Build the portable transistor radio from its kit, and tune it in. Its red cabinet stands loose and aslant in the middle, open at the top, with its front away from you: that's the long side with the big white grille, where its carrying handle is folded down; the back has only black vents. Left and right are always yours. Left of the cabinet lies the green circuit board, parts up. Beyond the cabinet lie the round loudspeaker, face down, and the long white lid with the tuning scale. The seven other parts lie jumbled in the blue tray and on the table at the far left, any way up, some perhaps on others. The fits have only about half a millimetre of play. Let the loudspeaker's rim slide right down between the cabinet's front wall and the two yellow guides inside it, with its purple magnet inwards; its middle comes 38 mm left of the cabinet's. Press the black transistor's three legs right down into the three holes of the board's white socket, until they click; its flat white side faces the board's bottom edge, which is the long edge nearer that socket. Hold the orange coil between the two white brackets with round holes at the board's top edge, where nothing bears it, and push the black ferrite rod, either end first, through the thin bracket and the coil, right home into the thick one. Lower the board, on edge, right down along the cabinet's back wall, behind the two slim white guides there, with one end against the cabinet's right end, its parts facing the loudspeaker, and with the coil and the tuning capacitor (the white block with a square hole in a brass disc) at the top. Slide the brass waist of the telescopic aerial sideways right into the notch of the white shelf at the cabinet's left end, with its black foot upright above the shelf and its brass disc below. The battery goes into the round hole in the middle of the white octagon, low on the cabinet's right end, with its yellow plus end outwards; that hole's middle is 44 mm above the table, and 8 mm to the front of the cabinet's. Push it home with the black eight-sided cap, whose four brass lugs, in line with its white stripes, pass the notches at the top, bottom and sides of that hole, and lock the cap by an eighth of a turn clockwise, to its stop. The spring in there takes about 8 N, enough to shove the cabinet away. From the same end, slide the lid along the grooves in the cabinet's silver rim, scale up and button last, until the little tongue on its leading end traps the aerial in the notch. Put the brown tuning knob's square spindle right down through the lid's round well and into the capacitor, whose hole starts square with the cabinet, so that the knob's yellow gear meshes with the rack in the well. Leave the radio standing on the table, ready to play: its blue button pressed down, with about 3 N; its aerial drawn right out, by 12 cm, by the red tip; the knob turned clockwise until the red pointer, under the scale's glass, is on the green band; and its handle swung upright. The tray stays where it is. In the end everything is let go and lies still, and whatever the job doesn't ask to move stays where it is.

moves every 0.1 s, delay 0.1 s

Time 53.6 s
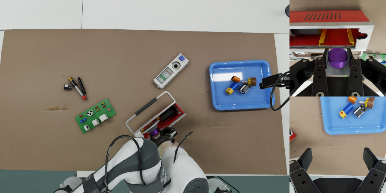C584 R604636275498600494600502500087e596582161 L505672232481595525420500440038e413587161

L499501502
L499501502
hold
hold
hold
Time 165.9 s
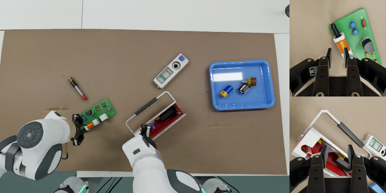C584 R494665236491592539522464591038e589580137 L421696234502600496492504600027e384582133

R555499498496518504500 L515503498508512512500
R555498498496518504500 L515503498508512512500
R554498497496518503500 L516503498508512512518
R554498497496519503500 L516504499508512512518
R553499497496519503500 L517505499508512512516
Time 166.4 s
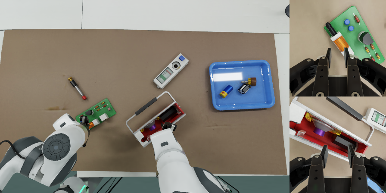C584 R513665237496594534542471586038e595580130 L424697234486599506508495600035e387582132

R553499498496518504500 L517506500508512511500
R553499498496518504500 L517508500508512511500
R553499498496518504500 L517509501507512511500
R553499498496518503500 L518509501507513512500
R552498497496518503500 L518510501506513512500
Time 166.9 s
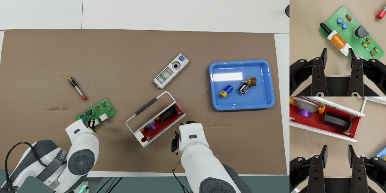C584 R532666237500596527560478577038e599581123 L427697234472594519524488596045e389582131

R551498497496518504500 L519511502506513511500
R550498498496519504500 L518511502506512511500
R551499498496519504500 L518511502506512511500
R550499498496519503500 L518510502506512511500
R550499498496518503500 L518510502505512512500
